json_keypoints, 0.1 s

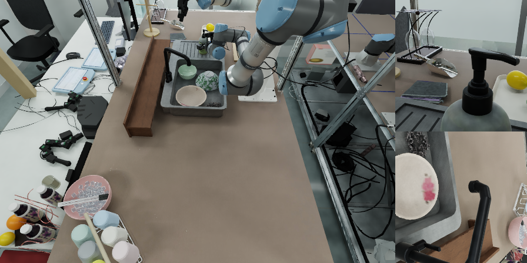R 514 -78 445, 18 74 -64, 15 63 76, 40. L 368 -253 184, 28 -90 -34, -95 -30 0, 87. Camera 378 1117 1003, 2 -58 -81, -100 -4 1
{"right": {"points": [492.0, -167.0, 521.9, 509.4, -96.8, 421.5, 518.7, -59.1, 467.5]}, "left": {"points": [334.1, -145.2, 225.6, 317.1, -268.8, 184.4, 419.3, -236.4, 184.4]}}

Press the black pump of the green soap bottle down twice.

{"right": {"points": [492.0, -167.0, 521.9, 509.5, -96.6, 421.6, 518.6, -59.1, 467.6]}, "left": {"points": [328.7, -129.2, 242.4, 311.4, -252.8, 201.1, 413.9, -220.4, 201.0]}}
